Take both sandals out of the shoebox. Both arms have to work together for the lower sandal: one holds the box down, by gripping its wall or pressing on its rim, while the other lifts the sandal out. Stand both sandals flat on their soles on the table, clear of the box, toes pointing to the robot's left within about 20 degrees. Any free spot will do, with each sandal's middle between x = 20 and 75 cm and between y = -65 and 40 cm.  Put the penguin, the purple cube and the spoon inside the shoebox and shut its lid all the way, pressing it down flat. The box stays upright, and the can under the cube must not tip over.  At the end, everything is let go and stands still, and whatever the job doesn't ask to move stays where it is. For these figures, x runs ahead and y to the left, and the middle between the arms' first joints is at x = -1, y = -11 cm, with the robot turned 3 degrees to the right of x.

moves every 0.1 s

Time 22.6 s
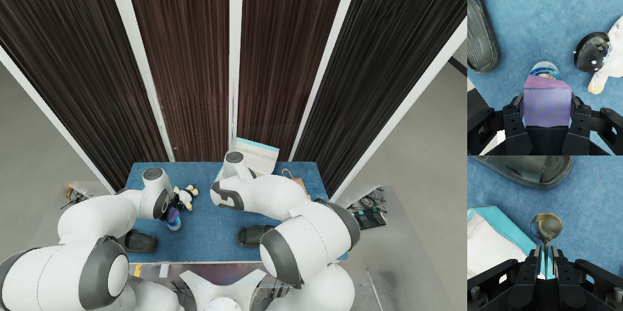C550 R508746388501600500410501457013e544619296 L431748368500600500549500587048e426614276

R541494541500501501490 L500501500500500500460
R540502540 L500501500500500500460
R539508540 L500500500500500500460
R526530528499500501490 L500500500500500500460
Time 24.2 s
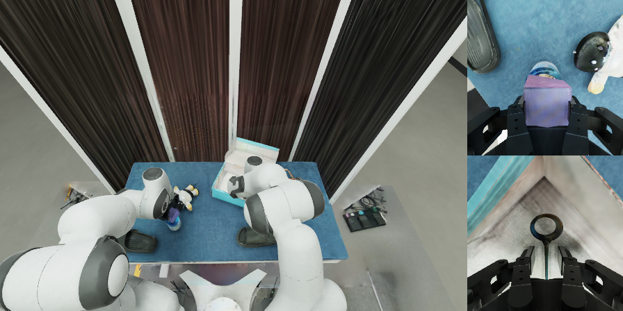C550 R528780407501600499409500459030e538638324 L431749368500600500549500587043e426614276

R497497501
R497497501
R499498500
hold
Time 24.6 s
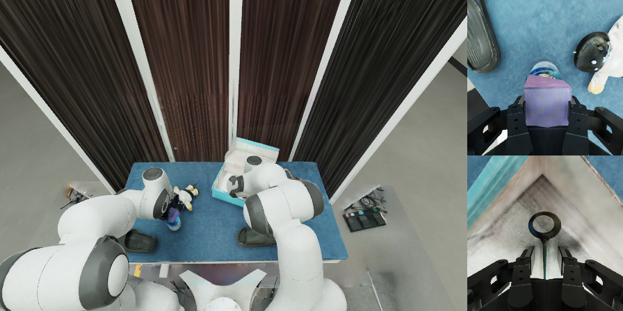C550 R528779408500600499409500459030e538638324 L431749368500600500549500587043e426614276

hold
hold
hold
hold
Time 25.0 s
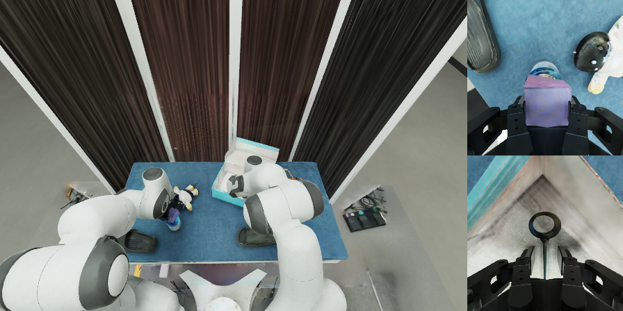C550 R528779408500600499409500459030e538637324 L431749368500600500549500587043e426614276

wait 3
R499486500 L500487500
R499472500 L500474500
R502454500499502501500 L517469515500499500490
R506449501498505502500 L534475530500497500490
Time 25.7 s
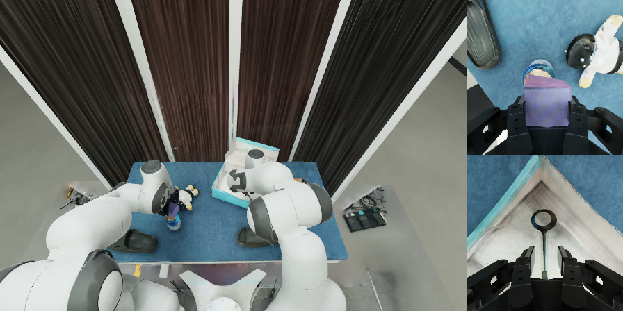C550 R528765408498600499408498461030e541632318 L435739372501600501548499588043e425614272

R516461507494514509470 L551490543499497501490
R523474513490523514470 L551497544499497501490
R528484519489525517473 L547499544499496500490
R523483519489525517481 L547499543500496500490
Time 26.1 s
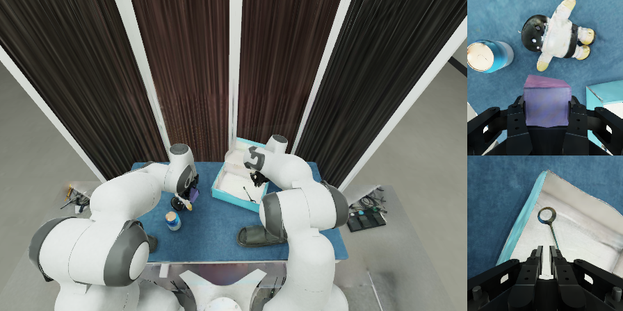C550 R538753413476597490403476496006e549630318 L456737390500600500543499590043e434615290

R518482517489525517490 L549500544499497500490
R522482518489524516500 L550502544499497500490
R525483518489525516500 L548503545499496500490
R524483518489525516500 L547505545500496501490
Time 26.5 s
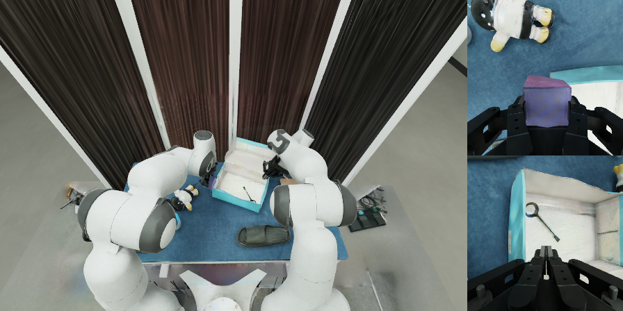C550 R547745420449585489418456537001e557634323 L477739409501600500539500592043e444622309

R524483518490525516499 L548511543500497501490
R523483518490525516499 L547516543500497501490
R523485517489525516499 L535532533499497500490
R524486517489525516499 L524545524
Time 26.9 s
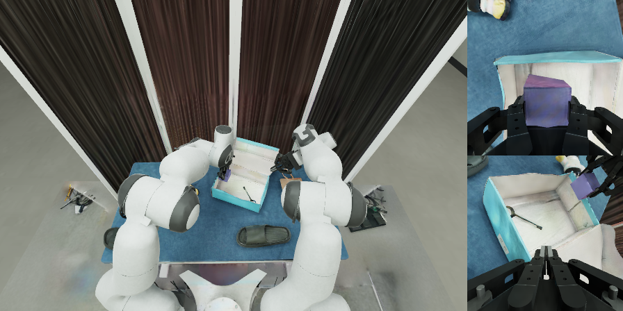C550 R557738427428569501452449571001e566638327 L494750424500600499536501593043e455634325

R525493518490525516499 L509550511
R525498518490525516499 L503545506
R524516517489525516499 L499539500
R523529518490525516499 L500538501
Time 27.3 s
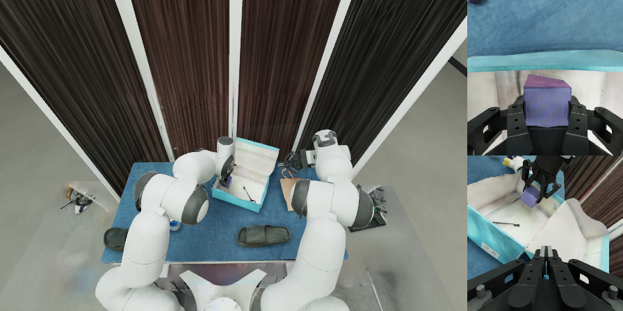C550 R567737434418554518490455589001e573642329 L496767426501600499535501594043e459643333

R517549514493518512499 L500528502
R512560510495512508499 L501516502
R504551507497506504499 L501502502501500501524
R503538505 L500500501501500501524
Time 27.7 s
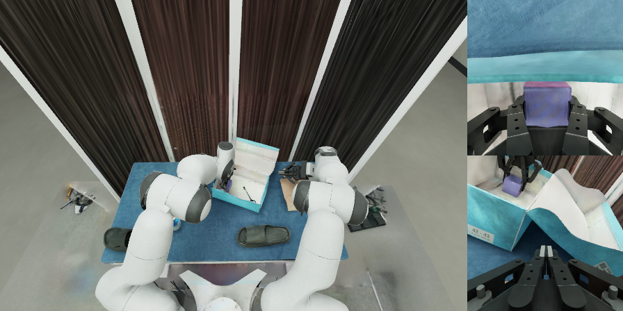C550 R572762437416545531514463592001e579656337 L496776426501600499535501594046e460647336

R502514503 L500501501501500501524
R502503502 L499501501501499501518
L499500502501499501509
L499499501
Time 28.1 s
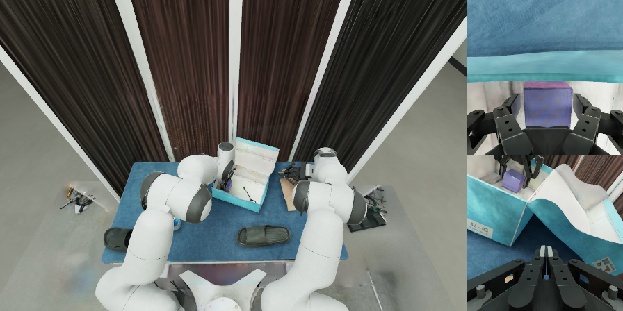C550 R572763438417545531514462592001e579658338 L496776426500600499535500594067e460647336

hold
hold
hold
hold
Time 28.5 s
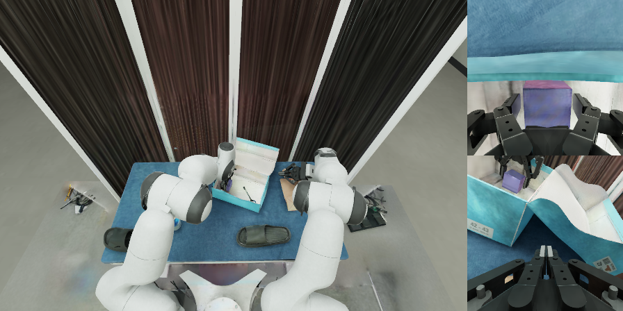C550 R572763438417545531514463592001e579658338 L496776426500600500535500594066e461647335

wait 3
L500485500
L500471500
L500451499
L499444498
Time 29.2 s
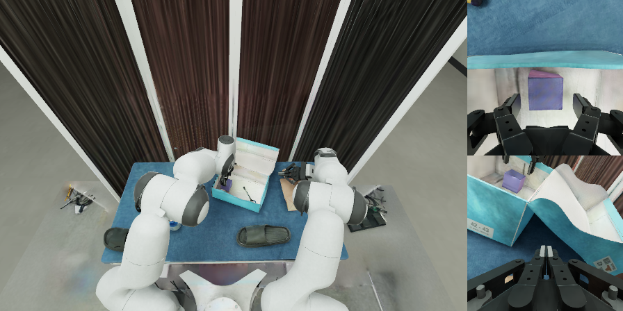C550 R572764438417545531514463592001e579658338 L496765427500600501535499594066e459642331

L487456495499513500519
L474471492499526500519
L466489491499530499516
L467493491500532499508
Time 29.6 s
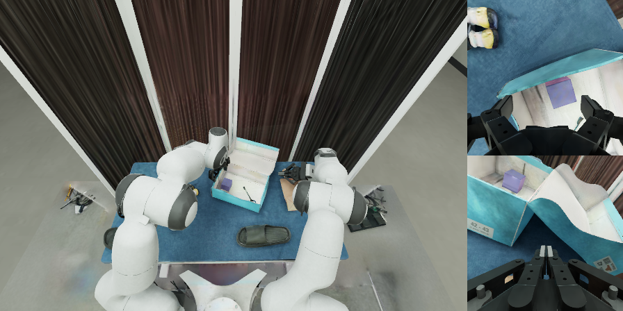C550 R572764438417545531514463592001e579658338 L485750424500600500567500574085e451632324

L471496490500532499500
L470497490500532499500
L468498491500532500500
L468498491500532500500
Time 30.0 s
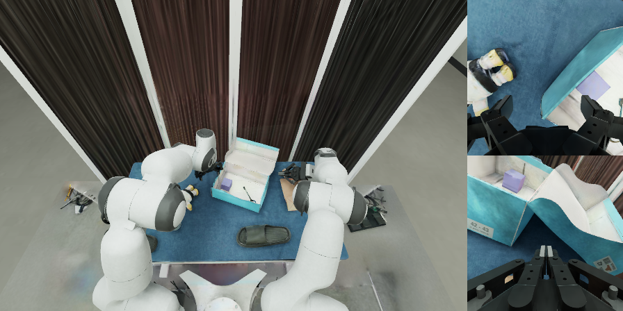C550 R572764438417545531514463592001e579658338 L473749420499600500592501539085e445628320

L470499490500532499500
L469499491500532499500
L468500491500532499500
L469500491500532499500
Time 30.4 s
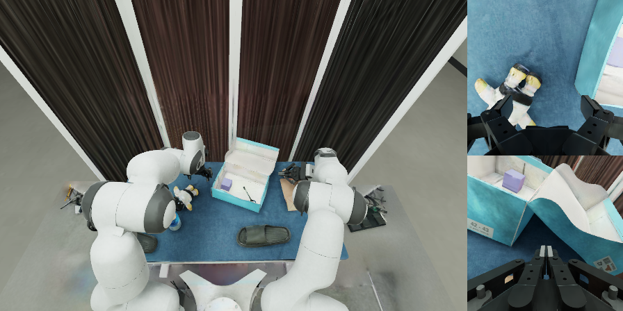C550 R572764438417545531514463592001e579658338 L460749416499600500600501490085e440625316

L470501491500533499500
L469502491500533499500
L470511492500530500500
L471520492500528500500
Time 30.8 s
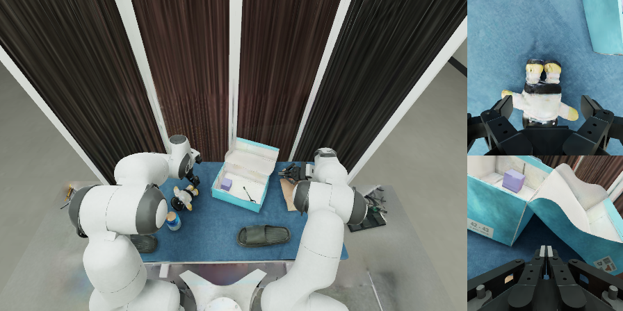C550 R572764438417545531514463592001e579658338 L445751411499600500580500440085e435623314

L486530496500516499500
L498534501500503499500
L505521503
L502505502
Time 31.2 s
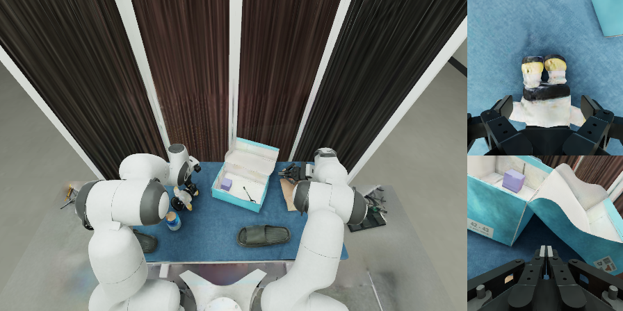C550 R572764438417545531514463592001e579658338 L443762411500600500575500434085e434626320

L499494502
L499497500
hold
hold
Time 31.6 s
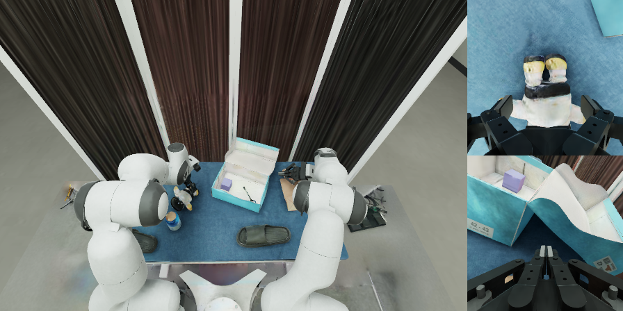C550 R572764438417545531514463592001e579658338 L442761410500600500575500434085e434626319

hold
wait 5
L501513500
L501525500
L501534501
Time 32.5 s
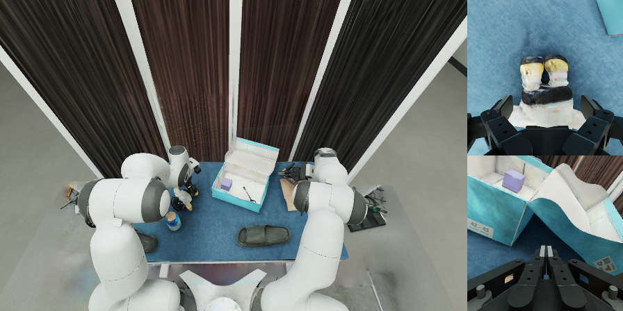C550 R572764438417545531514463592001e579658338 L443768410500600499575499434085e434628323

L501533501
L500523501
L499518501
L499508502501500500460
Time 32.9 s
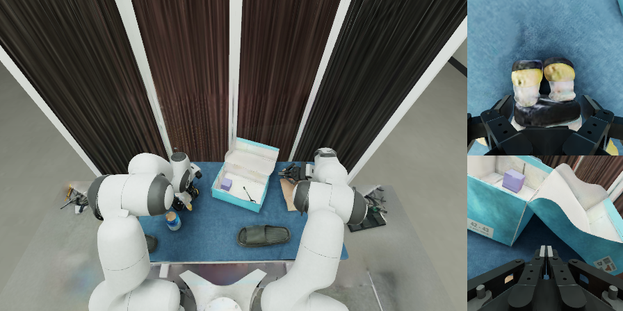C550 R572764438417545531514463592001e579658338 L443778410500600499575499434084e434633329

L500503501501500500460
L500499500500500500460
L500500499500500501460
L500500499500500501460
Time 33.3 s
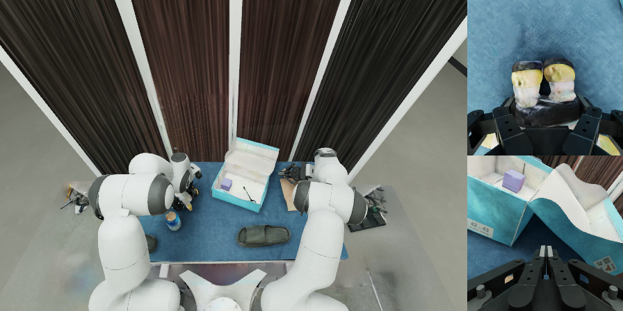C550 R572764438417545531514463592001e579658338 L443778411500600500575500434068e434634330

L500500499500500500460
L500500499500500500460
hold
hold
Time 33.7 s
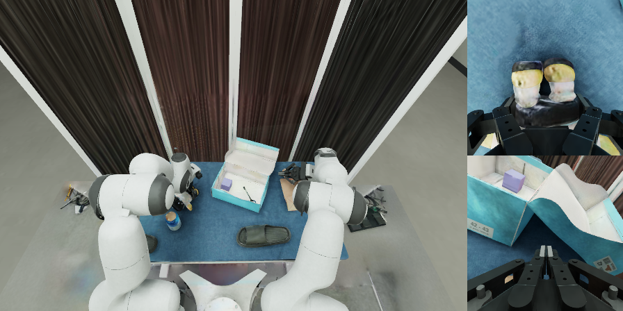C550 R572764438417545531514463592001e579658338 L443778411500600500575500434068e435633329

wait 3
L500488500
L500477500
L504456501500498500490
L509445501499496500490
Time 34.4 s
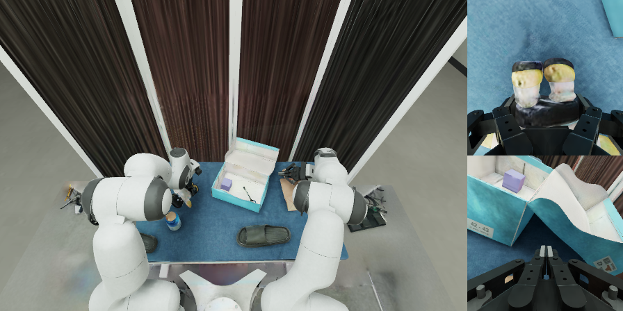C550 R572764438417545531514463592001e579658338 L444766411500600500576500435068e435629323

L526446503499492500490
L539453505499487500490
L552468509500484500490
L554475509500482500490
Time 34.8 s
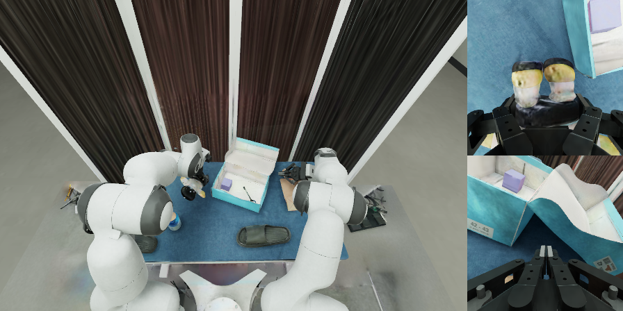C550 R572764438417545531514463592001e579658338 L461748414500600500588500452068e439624315

L556483510500481500490
L558488511499480500490
L559492512499480500490
L560493512499480500490
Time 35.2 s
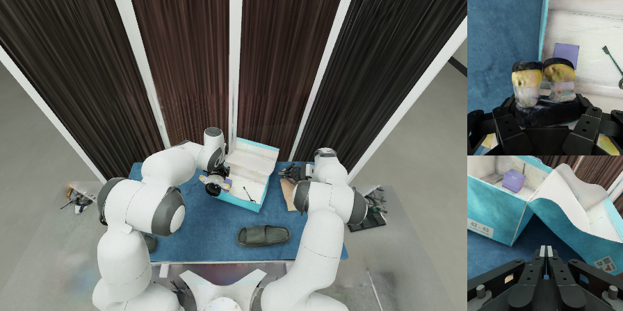C550 R572764438417545531514463592001e579658338 L486743418500600500598500480068e447627319

L559494512500480500490
L560496512500480501490
L558506512500480501490
L557513512499481501490
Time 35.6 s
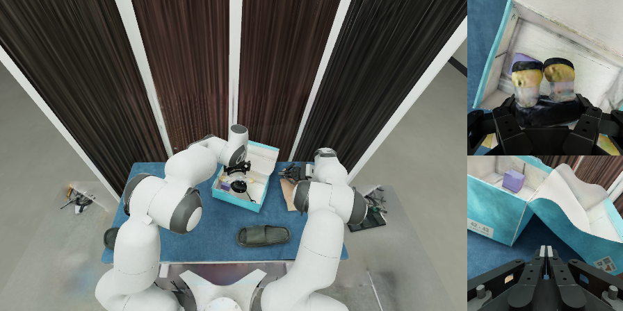C550 R572764438417545531514463592001e579658338 L509743421500600500600500507068e456634324

L537532510500487500490
L520545507500493500490
L504548504500497500490
L502542503
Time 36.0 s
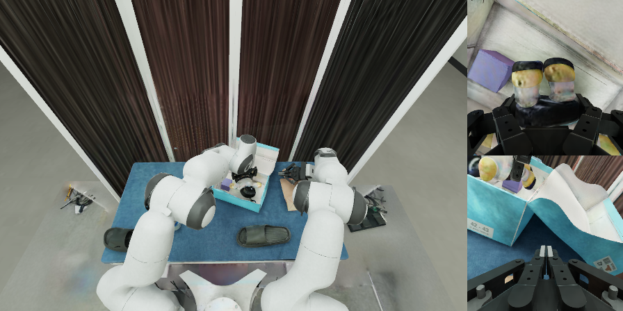C550 R572764438417545531514463592001e579658338 L520763423499600499598501520068e465646333

L502534502
L501534503
L501525503
L502515503
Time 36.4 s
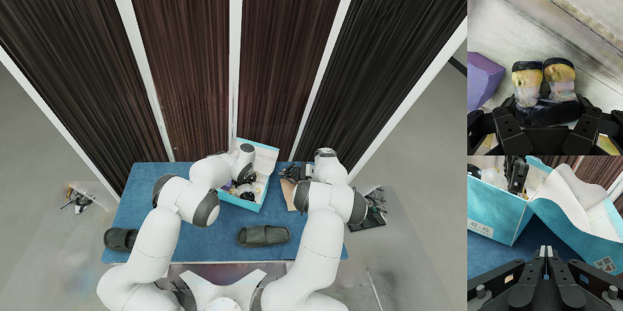C550 R572764438417545531514463592001e579658338 L520776424499600500598501520068e467653336

L501503502500500499518
L501502501500500499518
L501502501500500499518
L501501501500499500512
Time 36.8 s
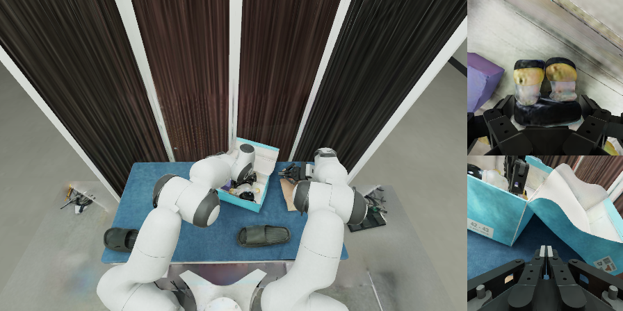C550 R572764438417545531514463592001e579658338 L520776424500600500598500519081e467653336

hold
hold
hold
hold
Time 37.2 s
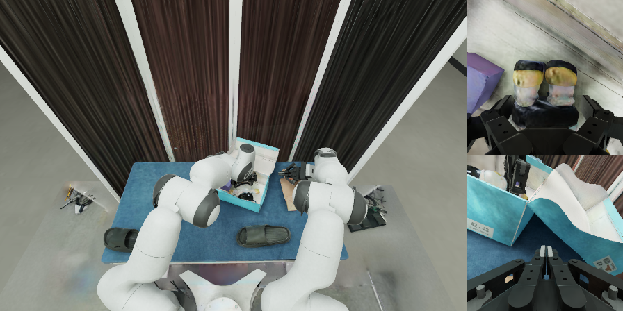C550 R572764438417545531514463592001e579658338 L520776424500600500598500520085e467653336

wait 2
R491504504 L500485500
R482508508 L500471500
R476513511500499500499 L495454499
R476513512 L489449498
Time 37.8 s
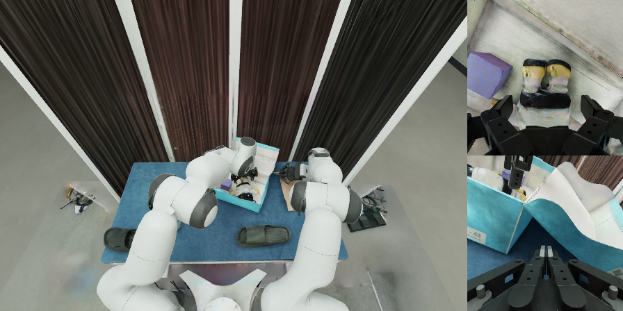C550 R564767441416545530513463592001e577660340 L519763425500600500598500521085e464647333

R479511512 L466462497
R479510511501500499499 L447474496
R488497510503499498499 L435483496
R497483510505498498499 L439481496
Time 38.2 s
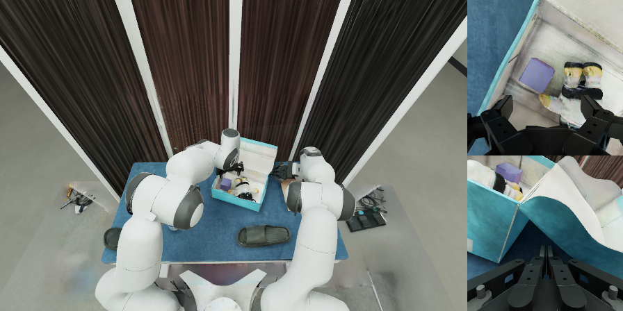C550 R557770444416546529511461591001e574663342 L500752424499600499598501521085e456636327

R504471507506497498499 L441480495
R503470502507496497499 L439482495
R500472500509495496499 L436482496
R499471497510495496499 L438482496
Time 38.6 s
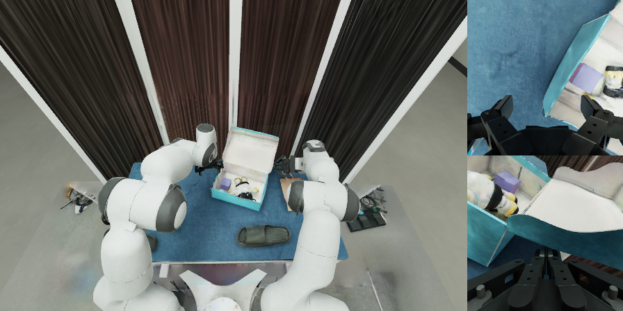C550 R559756447416546530503449586001e574656339 L470743422499600500598501521085e445627319

R497471493508496497499 L440481496
R496471490506497498499 L440482495
R494474485505497498499 L452486496
R493476482504498498499 L465489496
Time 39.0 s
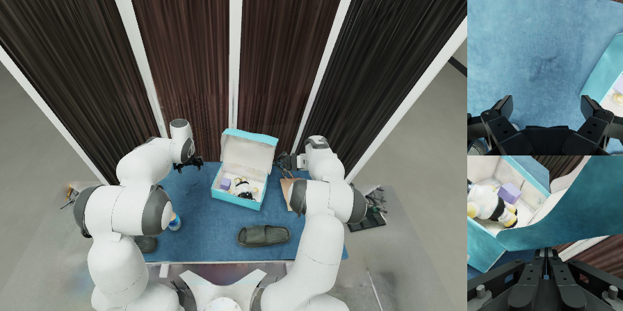C550 R557745443416545530497441581001e573647333 L447735421500600500598500521085e438623313

R491480477503498499499 L487496497
R490484474503498499499 L497499498
R490490472503498498499 L501501498
R489493471503499498499 L501500499
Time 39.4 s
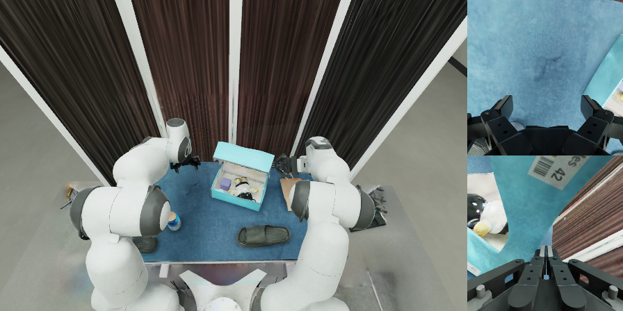C550 R554739433416545529493438578001e570638326 L445735420500600500598500520085e437622312

R488496470503499496499
R487497469504498495499
R485497467503496488499
R483497465502495483499
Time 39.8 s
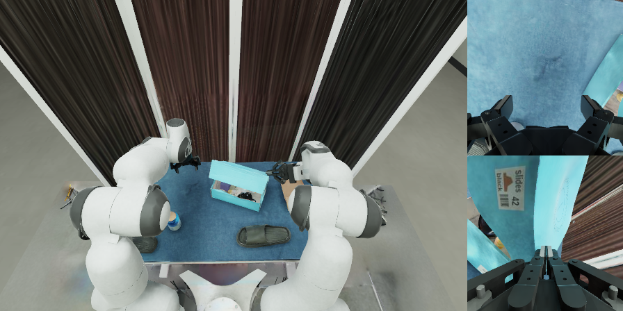C550 R549738421419551528484435574001e567630317 L445735420500600500598500520085e437622312

R479501466501495479499
R477507466500494478499
R479517470499494478499
R479518474499494479499
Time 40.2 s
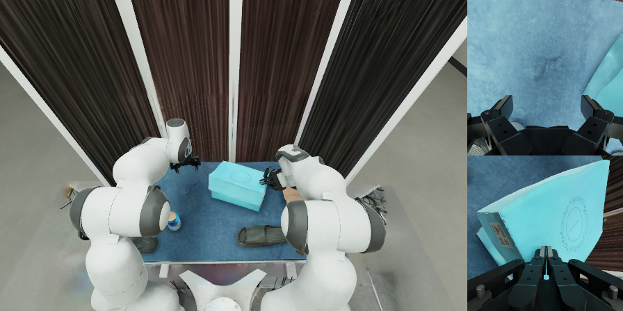C550 R539741407439576521455445570001e558621303 L445735420500600500598500520085e437622312

R482522477499494481499
R485523479499495483499
R491521486499497489499
R495518491499498494499
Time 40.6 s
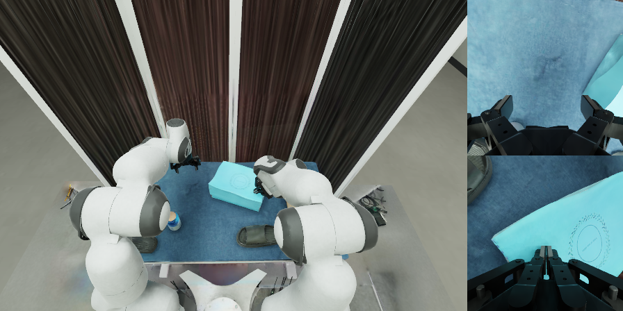C550 R533749400454587516440456567001e554620301 L445735420500600500598500520085e437622312

R500515496
R501514499
R500507500
R500503500
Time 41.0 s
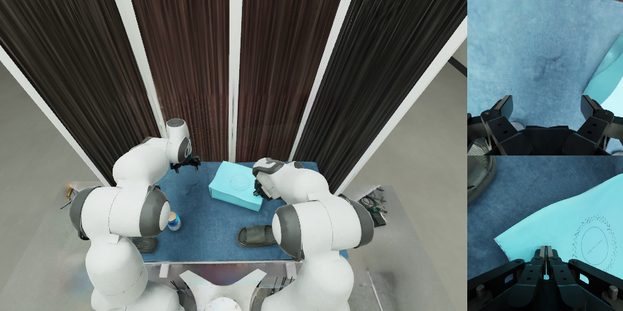C550 R533754399455588515439457567001e553621304 L445735420500600500598500520085e437622312

R500503500
R500503500
R500503500
R500503500
R500502500
R500502500
R500502500
R500502500
R500502500
R500502500
R500502500
R501488500500500499540
R502475499500500499540
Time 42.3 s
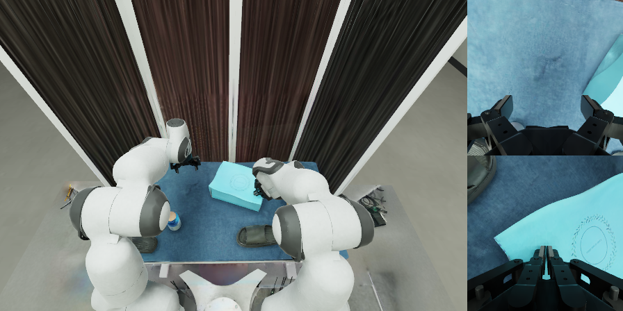C550 R534753399456588515438458566004e553621303 L445735420500600500598500520085e437622312

R513453494500501500540
R524443487500500501540
R525453486500500500540
R517467489499500500540
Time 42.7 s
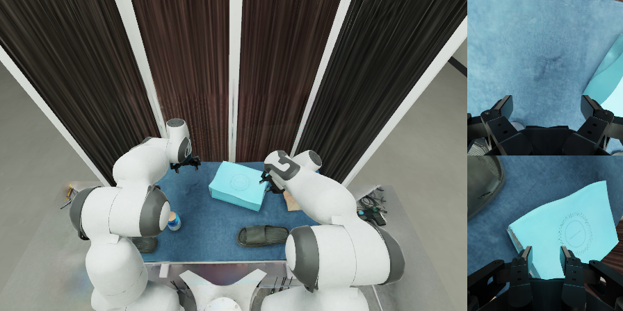C550 R542731397456588517439457566040e558615287 L445735420500600500598500520085e437622312

R505489495499500499540
R502497497499500500540
R500500498500500500532
R500500498500500500524
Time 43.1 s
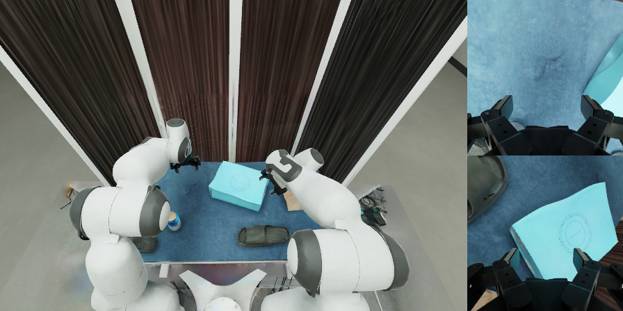C550 R543729396456588516439457567073e558615284 L445735420500600500598500520085e437622312

R500500499500500500516
R500500499500500500507
hold
hold
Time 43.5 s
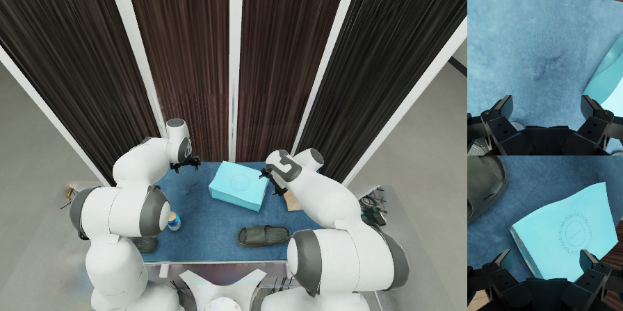C550 R543730396456588516439458567085e558615284 L445735420500600500598500520085e437622312

hold
hold
hold
hold
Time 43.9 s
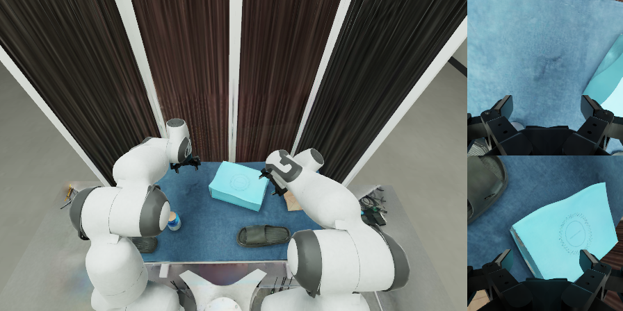C550 R543729396456588516439457567084e558615284 L445735420500600500598500520085e437622312

hold
hold
hold
hold
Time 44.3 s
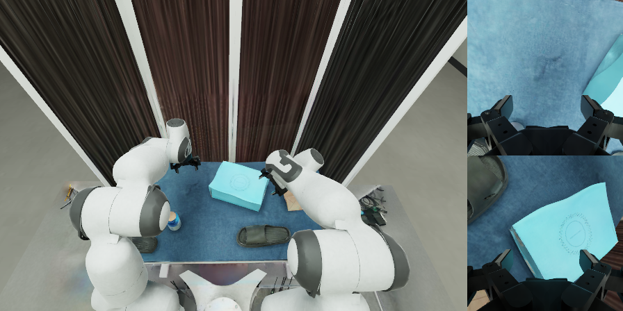C550 R543729396456588516439457567084e558615284 L445735420500600500598500520085e437622312

hold
hold
hold
hold
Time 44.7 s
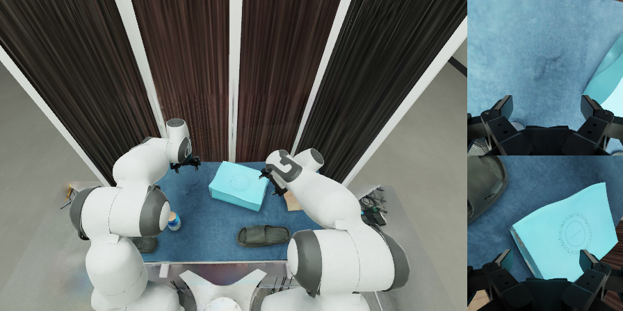C550 R543729396456588516439457567084e558615284 L445735420500600500598500520085e437622312

done
